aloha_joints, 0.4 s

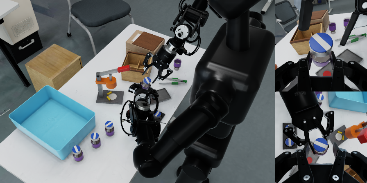R joints 96 -31 -9 117 85 -41 14, 323 -15 203, 34 44 -83, 94 -12 32, 56. L joints -29 26 -32 -98 -29 10 14, 342 -13 141, 38 -84 -39, -92 -30 -23, 42. Camera -55 756 1068, 33 -58 -75, -86 -50 1
[-0.503, 0.455, -0.565, -1.712, -0.498, 0.166, 0.251, 0.48, 1.676, -0.536, -0.161, 2.036, 1.487, -0.708, 0.238, 0.64]

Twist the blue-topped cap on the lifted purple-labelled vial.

[-0.503, 0.455, -0.565, -1.712, -0.498, 0.166, 0.251, 0.00, 1.732, -0.466, -0.288, 1.985, 1.518, -0.583, 0.254, 0.50]
